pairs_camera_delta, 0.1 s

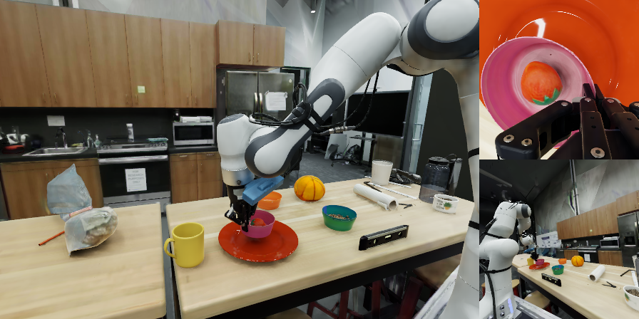R 18 208 739, 12 92 37, -68 35 -65, 5. Camera 450, 0 -97 -24

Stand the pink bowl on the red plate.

position x=+2 y=-4 z=-3 rotation rx=+0.5 ry=+0.1 rz=-1.3 grip=-4
